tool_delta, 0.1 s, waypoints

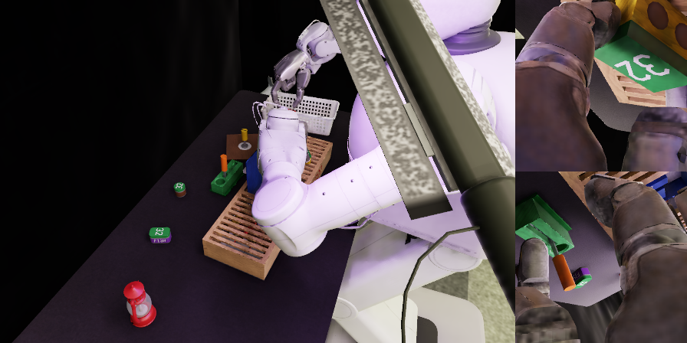R 97 634 1050, -2 94 -34, 100 0 -7, 35, tips -50 -72 200, -47 -116 200, -26 -77 96, -5 -81 91, 14 -87 80. L 141 711 894, 27 96 8, -12 -5 99, 41, tips -45 71 198, -45 123 198, -22 72 103, -2 75 100, 16 82 88. Camera 804, 0 66 75, 100 -1 0

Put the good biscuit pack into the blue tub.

R500500500500500501503t500499500i500501500 L492501472501500500481t500499500i500499500l500500500
